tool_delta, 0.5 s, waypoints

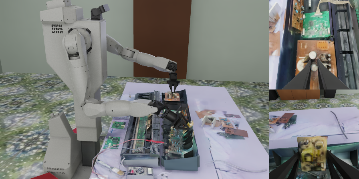R 310 747 1419, 85 51 -11, -14 3 -99, 59. L 300 748 1977, -4 81 -58, -99 2 10, 14. Camera 891, 0 34 94, 100 0 0

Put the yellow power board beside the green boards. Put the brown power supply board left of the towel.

R445471397532476452459 L488605481499502500486
